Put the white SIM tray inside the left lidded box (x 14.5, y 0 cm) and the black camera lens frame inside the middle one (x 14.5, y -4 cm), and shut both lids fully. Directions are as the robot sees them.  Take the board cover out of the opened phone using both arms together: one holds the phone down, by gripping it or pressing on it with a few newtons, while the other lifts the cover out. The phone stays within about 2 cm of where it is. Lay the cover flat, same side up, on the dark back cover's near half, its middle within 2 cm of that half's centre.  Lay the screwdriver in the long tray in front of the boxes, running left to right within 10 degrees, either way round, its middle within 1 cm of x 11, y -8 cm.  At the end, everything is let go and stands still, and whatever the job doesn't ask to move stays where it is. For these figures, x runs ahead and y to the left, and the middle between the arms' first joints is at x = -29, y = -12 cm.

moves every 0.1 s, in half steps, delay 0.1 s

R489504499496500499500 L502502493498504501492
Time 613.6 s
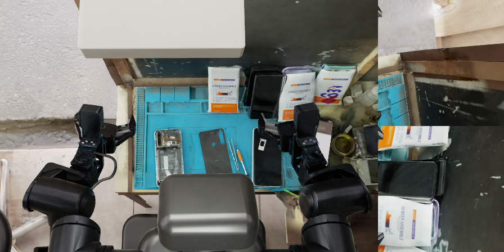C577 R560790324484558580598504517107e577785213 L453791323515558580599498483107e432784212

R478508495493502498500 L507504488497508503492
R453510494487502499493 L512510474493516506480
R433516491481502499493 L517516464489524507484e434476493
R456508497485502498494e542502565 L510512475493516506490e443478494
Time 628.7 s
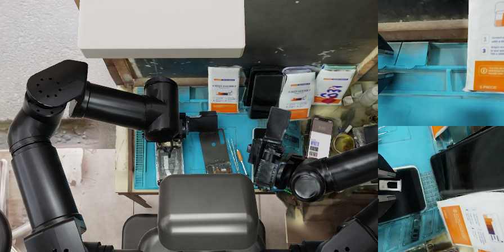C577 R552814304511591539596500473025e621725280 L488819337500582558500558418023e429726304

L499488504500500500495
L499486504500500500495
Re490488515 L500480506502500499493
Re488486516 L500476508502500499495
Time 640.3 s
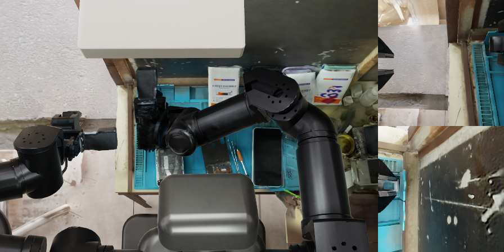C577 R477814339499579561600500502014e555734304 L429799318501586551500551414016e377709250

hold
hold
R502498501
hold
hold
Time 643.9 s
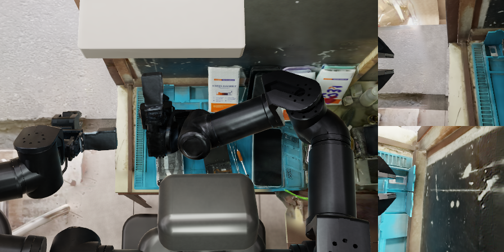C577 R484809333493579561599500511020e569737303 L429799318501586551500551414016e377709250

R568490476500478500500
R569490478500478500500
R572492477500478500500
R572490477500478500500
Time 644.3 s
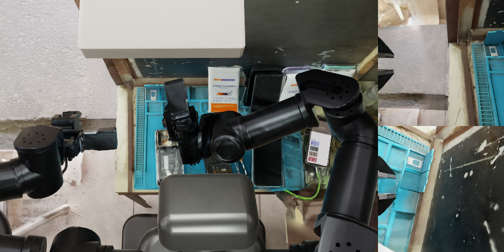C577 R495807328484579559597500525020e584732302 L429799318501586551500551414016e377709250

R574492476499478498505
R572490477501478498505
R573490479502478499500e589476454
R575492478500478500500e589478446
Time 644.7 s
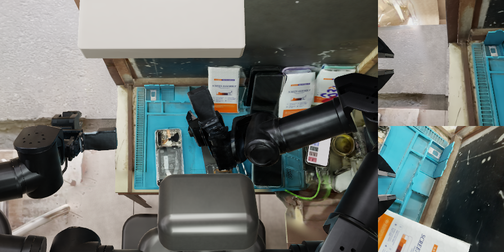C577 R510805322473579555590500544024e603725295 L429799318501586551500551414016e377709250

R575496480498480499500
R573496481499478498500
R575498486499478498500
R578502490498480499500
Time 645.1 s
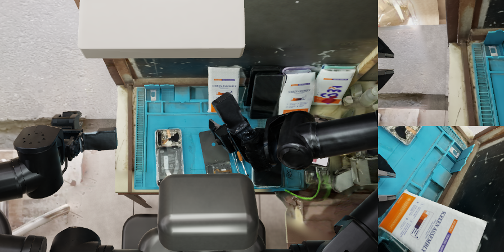C577 R524805317464580549580500560024e618720283 L429799318501586551500551414016e377709250

R577502492499480498500e561484426
R577504492499480496500e554490424
R577506492497480497500
R575504495497480497500
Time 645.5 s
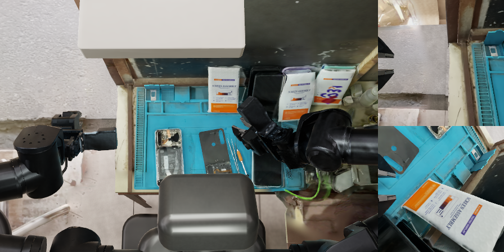C577 R539807315457581540568500573024e629717269 L429799318501586551500551414016e377709250

R578506496497482497500
R578506496499482496500
R577508494499480496500
R577508492499480496500
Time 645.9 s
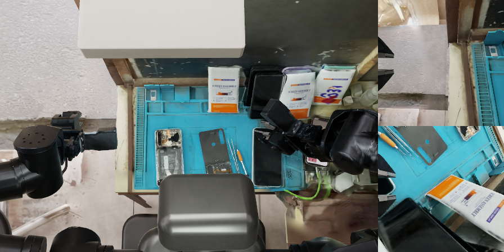C577 R553808312453583531555500583024e635716255 L429799318501586551500551414016e377709250

R573510495499482496500
R563510494497486497500
R543506497498492499500
R532508498500494500500
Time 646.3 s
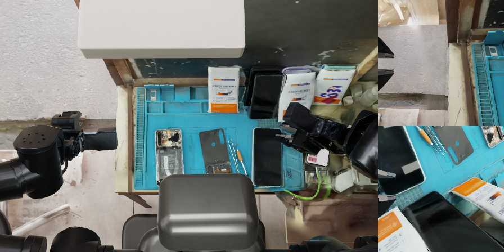C577 R565810311452584525545500589024e638717246 L429799318501586551500551414016e377709250

R528514497500494500500
R528516495498496499500
R521514494498496499500
R517510495
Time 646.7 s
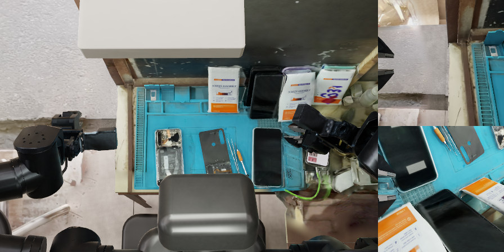C577 R571812311452585522541499591024e638718242 L429799318501586551500551414016e377709250

R513510494500498500500
R507506496
R505508497
R507510496
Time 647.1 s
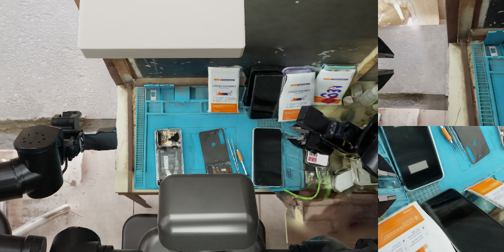C577 R573814310452585522540499592024e639718241 L429799318501586551500551414016e377709250

R507512496
R507512496
R505508497
R501504498
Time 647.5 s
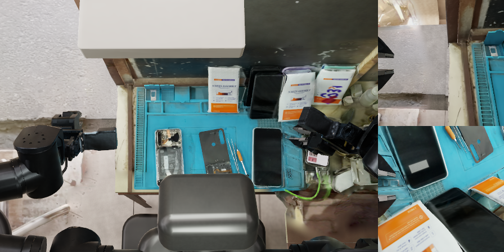C577 R574815310452585522540499591024e639719241 L429799318501586551500551414016e377709250

hold
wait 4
R496506499
R494508500
R493510498498498501500
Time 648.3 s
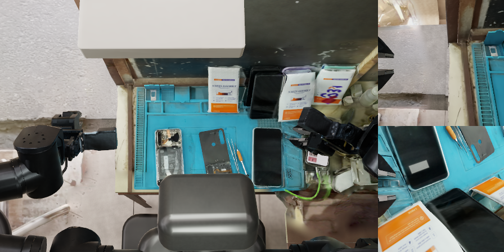C577 R573816310452585522540499592024e638719242 L429799318501586551500551414016e377709250

R494510500
R494512500
R494512500
R498510499
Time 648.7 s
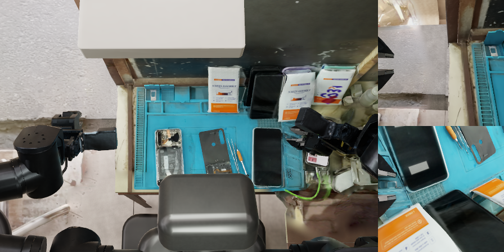C577 R572818310451585521540500592024e638718244 L429799318501586551500551414016e377709250

R499510498
R500508500
R500506500
R500502500500498500475
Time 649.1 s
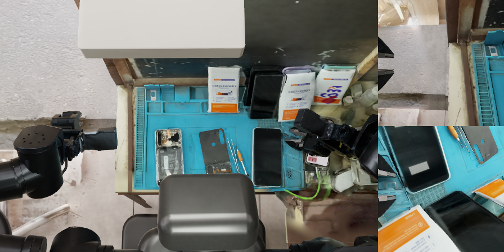C577 R572820310451585521539500592024e638718246 L429799318501586551500551414016e377709250

R500502500500500500475
R500502500500500500485
R502502499499500498487
R501502498499500498487
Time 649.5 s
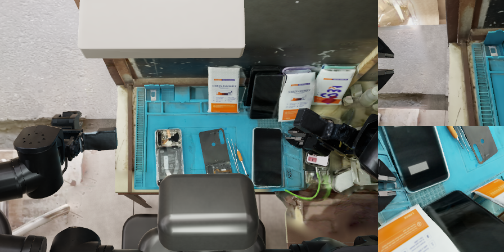C577 R572820310451584521539500592013e638718246 L429799318501586551500551414016e377709250

R501502498500500500487
hold
hold
hold
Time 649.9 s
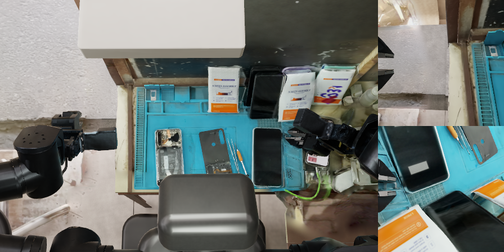C577 R572820310451584521539500592013e638718246 L429799318501586551500551414016e377709250

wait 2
R502496499
R502490499
R492474502
R479456508502502501490
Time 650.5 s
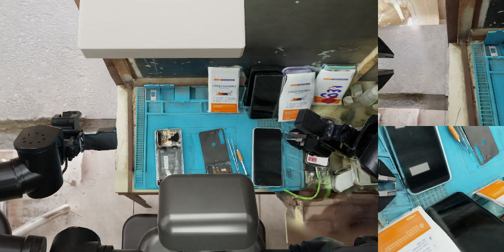C577 R572819309451585520539501592013e638718245 L429799318501586551500551414016e377709250

R453454517505504505490
R433462522508506508490
R436474515506502507490
R435480513504502507490
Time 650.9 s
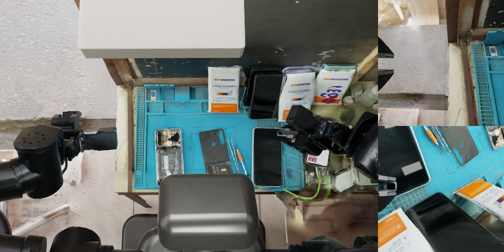C577 R564813311450583524543500590013e637717247 L429799318501586551500551414016e377709250

R427482515504504507490
R419482513506504507490
R444488508503502505490
R446488506503502505490e488510532
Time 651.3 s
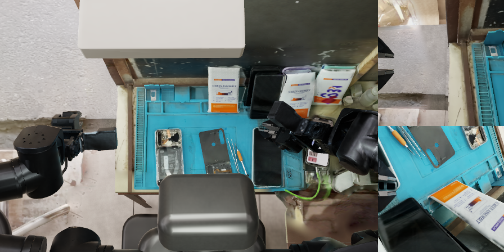C577 R550810313447580528547501588013e634717258 L429799318501586551500551414016e377709250

R435486513506506507490e482514542
R417486507504504509490
R443490503502500506490
R444488507503502505490
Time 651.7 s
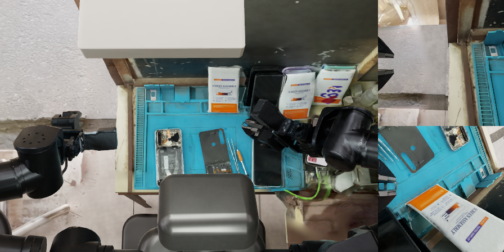C577 R539809315445577532551500586013e631718266 L429799318501586551500551414016e377709250

R433486513506506507490
R418484511504504509490
R444488507503502505490
R445492512504504507490e475524531
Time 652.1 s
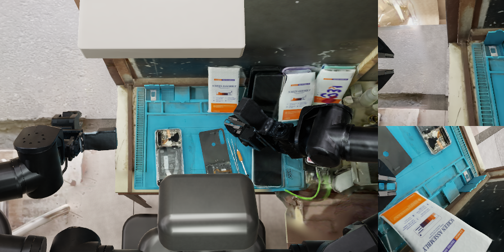C577 R527807317444574537555500584013e625721274 L429799318501586551500551414016e377709250

R433494522506508509490e468534537
R421494521507508511490
R447496510502504508490
R451500517504506507490
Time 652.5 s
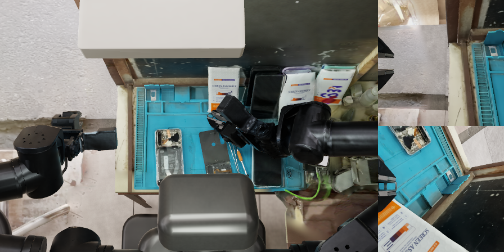C577 R517806321443571542559500581013e620725281 L429799318501586551500551414016e377709250

R443502534508510508490
R428506533507510511490
R450504521504506507490
R449504520504506507490
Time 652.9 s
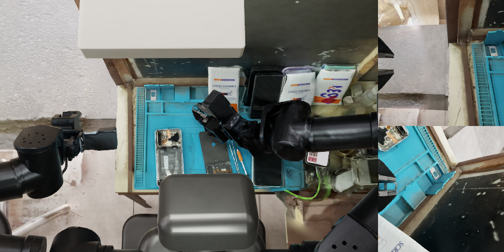C577 R506808326443566549565500576013e612732287 L429799318501586551500551414016e377709250

R441504534508510508490e457546518
R434504532507510511490e451552517
R453504519504508509490
R463506518503504505490
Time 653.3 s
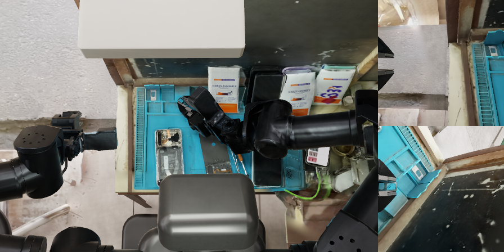C577 R497810332443560556570500572013e604739290 L429799318501586551500551414016e377709250

R466506521503504503490
R467502523503504505490
R472502518503502505490
R479502514
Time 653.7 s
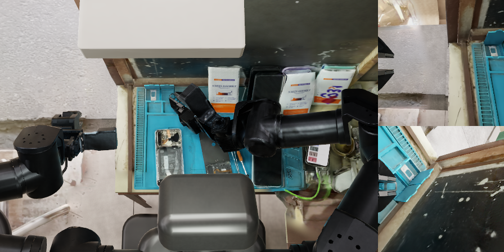C577 R492812336443559558572500570013e600742292 L429799318501586551500551414016e377709250

R480498511501502502490
R484494508
R487496507
R490500509
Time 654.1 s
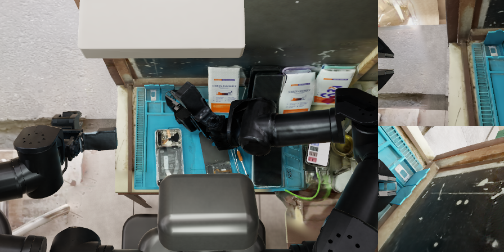C577 R490813338444558559572500569013e597743293 L429799318501586551500551414016e377709250

R489500511
R486498510
R488496509
R489494505
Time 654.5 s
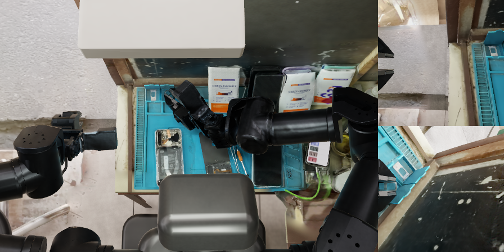C577 R489815339444558559572500569013e596744293 L429799318501586551500551414016e377709250

R493492504
R492490502
R495490503
R495490503
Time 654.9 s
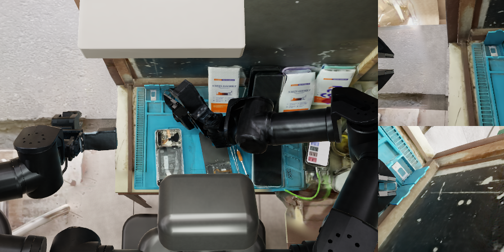C577 R489815339444558559572500569013e595744293 L429799318501586551500551414016e377709250

R494494502
R496494501
R498496501
hold
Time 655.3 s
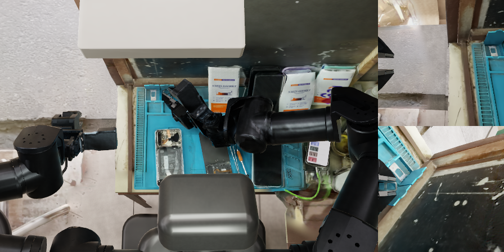C577 R488814339443558559572500569013e595744293 L429799318501586551500551414016e377709250

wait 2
R499502502502502501490
R496506507
R497514503
R496514501
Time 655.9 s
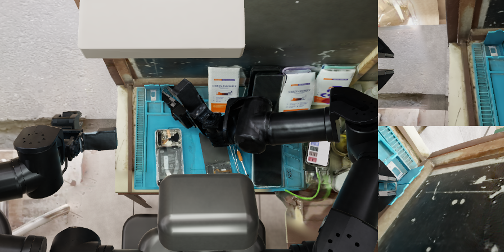C577 R487814340444557560573500569013e594745293 L429799318501586551500551414016e377709250

R498514501
R500512500
R503510497
R503508497
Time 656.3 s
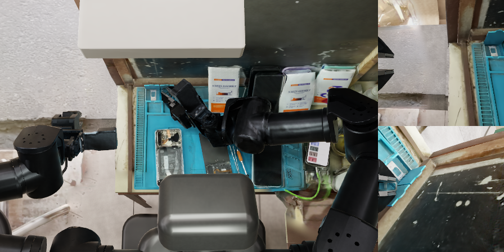C577 R487816341443556560573500569013e594746293 L429799318501586551500551414016e377709250

R505508497
R505506497
R505506497499500498514
R503506497499500498507
R503504497499500498505
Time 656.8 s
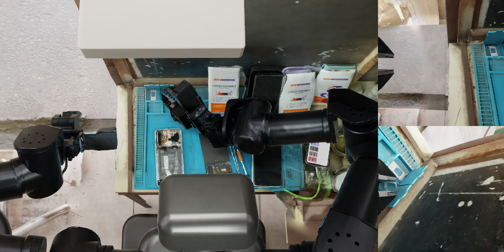C577 R487816340443557560573500569020e594746293 L429799318501586551500551414016e377709250

R504504499
R504504499
R504504499
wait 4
R501496498
R501492498
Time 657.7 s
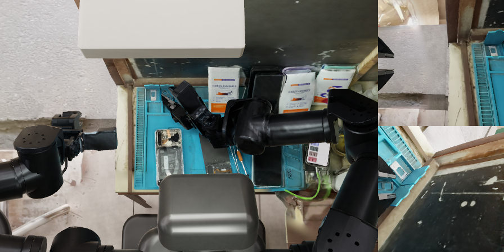C577 R488816340444557560573500569020e595746293 L429799318501586551500551414016e377709250

R508480492
R515468486
R526462474493504496500 L502500501
R533464467487506491500 L504500501e499514498
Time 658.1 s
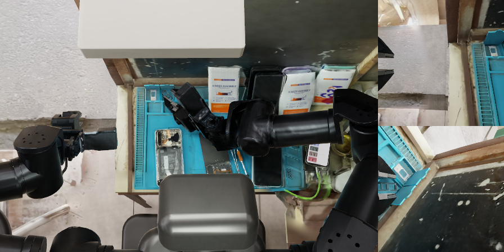C577 R490813337445559559573500568020e597744293 L429799318501586550500550414016e377709251

R534466464484508486500 L521502511e510504539
R539476461478512481500 L545508515502500499500
R532480465479510483500 L563506529
R525482471482508486500 L569510527502502499500
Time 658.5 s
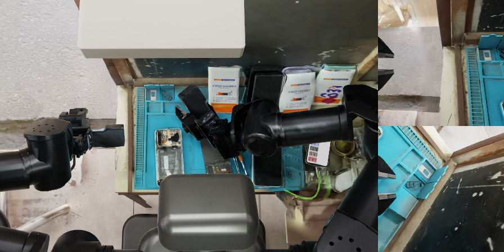C577 R500809327459575552579500562020e601738293 L436800321500586552501552414016e381709262

R522486475484508486500e504494499 L570508531
R522486475484508488500e504498499 L570510529502502499500
R523490471483508490500 L571510533504502501500
R527492468482508488500 L572510531
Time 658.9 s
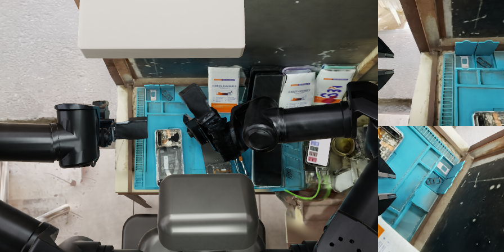C577 R505808322469584544582500558020e602736293 L448801327500585553500553415016e389711277

R515492486490506492500 L546506517
R518492483490506494495 L546506519504500499500
R531498469485508491495 L556508525
R538498465483510490500 L574510528504502499500
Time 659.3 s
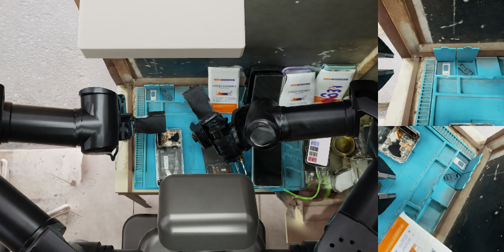C577 R510808316477590537585500553018e603734293 L458802331500583555500555417016e399714287

R524496479490506494500 L544506517
R529498476490506494500 L541508516e543494530
R544504462485510491500 L552510526e558494539
R550506456485512491500 L561506534504500499500
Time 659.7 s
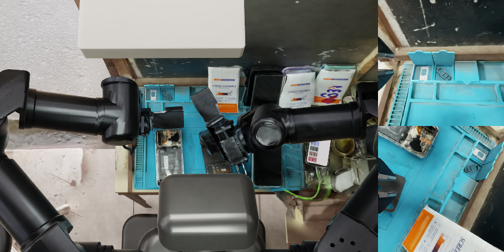C577 R518808309486595527588500547016e607733291 L470804336500583556500556417016e410717295

R552508453483512492494 L551510528
R553508449481512492494 L545514523
R554508453481512492495 L541514522e545498521
R553512451481512492500 L531510517e538492517
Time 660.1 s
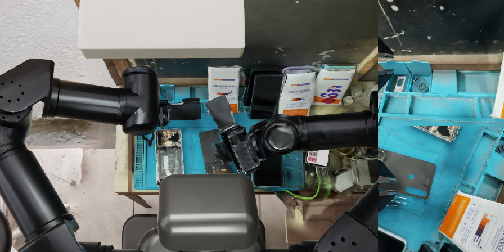C577 R527809300492598518591500541011e612733286 L478806341500582557500557418016e418718300

R553516451481512492500 L518508514
R539516461486508495500 L511504510
R530522471491506496500 L508512508
R528530472493504498500 L504524507
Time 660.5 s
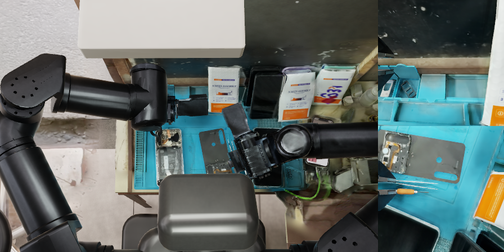C577 R537813291498600507594500534010e618733281 L482808344500582558500558418016e423717302

R520528480 L502528499
R509520487 L501526496
R503510495 L503516487496500501500
R501504498e498490507 L502510477492500500500
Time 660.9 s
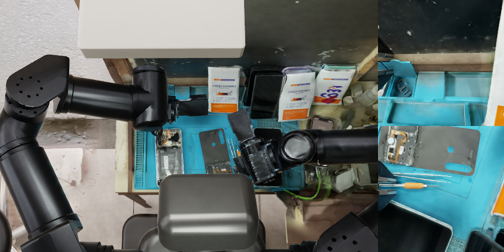C577 R540817289498600505594500533010e620733279 L481812344500582557500557418016e424719303

Re496488509 L503506472485500500500
L503506470477500500500
R496498501 L502506477473500499500
R496498499 L504508482471500499500
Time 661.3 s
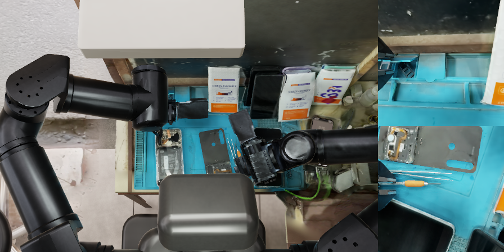C577 R540817289498600505594500533010e620732279 L482815337500590543500543410016e424717303

L501512489471500499500
L502514493473500499500
L501514498484500500500
L502514499490500501500
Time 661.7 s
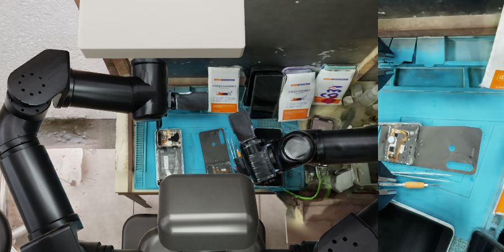C577 R540817288498600505594500533010e619732279 L482817335500597526500526403016e425715303

Re496488509 L502514499
Re496488509 L502512501
L504510499
L503508497
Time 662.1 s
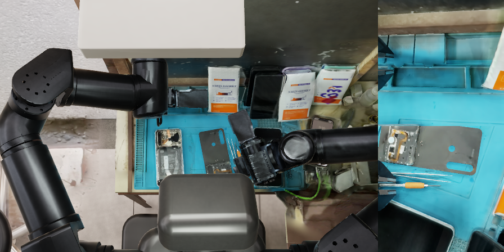C577 R540817289498600505594500533010e619731280 L481819335500597523500523403016e427715304

L503506497
L503506495
L502494493502500499500
L502480491
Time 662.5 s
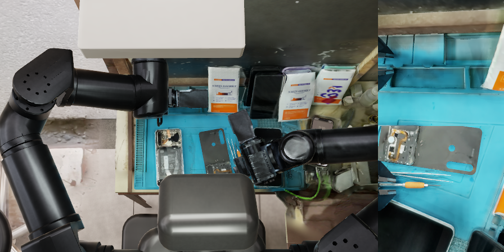C577 R540817288498600505594500533010e619731280 L482819335500597523500523403016e426715304

L495474489504500499505
L489474490508500498505
L470472479508500500510
L456462472510500499507
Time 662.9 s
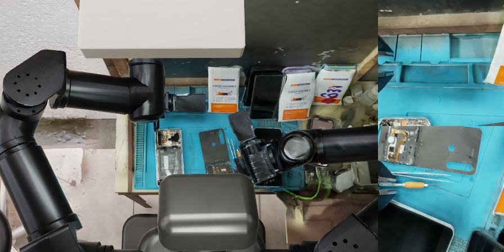C577 R540817288498600505594500533010e619730281 L478815332500596528500528404022e421713302

Re496490507 L466470480508500498505
Re496490507 L460478484506500498507
L446478483506500500507
L435480482
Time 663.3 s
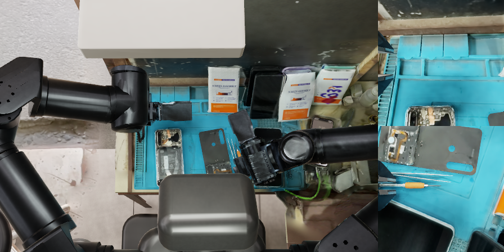C577 R540817289498600505594500533010e619729281 L468809328500594533500533406032e411710296

L437480481506500500507
L435480480506500498506e432492446
L432482479504500499500
L430482479504498501507
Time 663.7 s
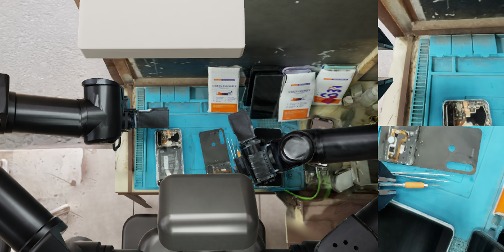C577 R540817288498600505594500533010e619729281 L457806325500593536500536407038e400708288

L432480479504500501506
L433480480504500499500
L439482481504498499507
L448486483504498499506
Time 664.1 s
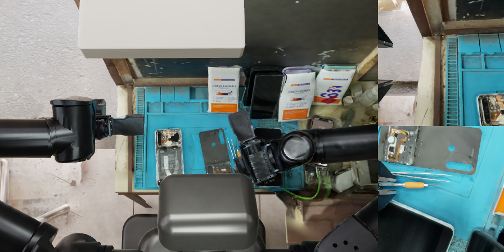C577 R540817289498600505594500533010e619729281 L443802322500592539499539408045e388705274

Re496490507 L462488487
Re496490507 L468490490502500499500
L475492492e477512452
L483496492501498498500e484512463
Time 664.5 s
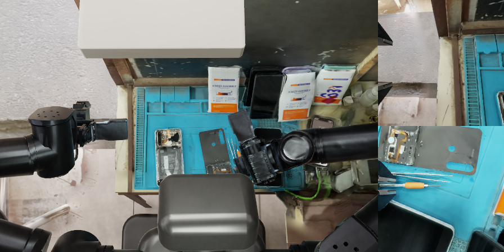C577 R540817289498600505594500533010e618728282 L434800320500591541499541409049e381705262

L486498493
L489494497
L491494496502500499500
L491496496
